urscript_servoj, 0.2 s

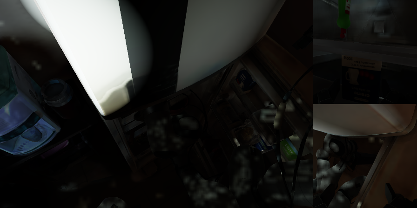R joints 58 -28 -81 -67 12 40 -38, 276 -456 499, -14 64 -75, 42 -65 -63, 89. L joints 42 -82 -79 -136 -147 173 -114, 493 -60 333, 99 -13 -1, 13 99 -7, 77. Camera 16 62 906, 46 -16 -87, -33 -95 0
servoj([1.0047, -0.4810, -1.4095, -1.1661, 0.2119, 0.7060, -0.6558]) # right
rq_move(0) # right
servoj([0.7416, -1.4330, -1.3793, -2.3661, -2.5718, 3.0196, -1.9907]) # left
rq_move(34) # left

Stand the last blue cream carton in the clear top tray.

servoj([0.6733, -1.4266, -1.3694, -2.4068, -2.5592, 3.0477, -1.9856]) # left
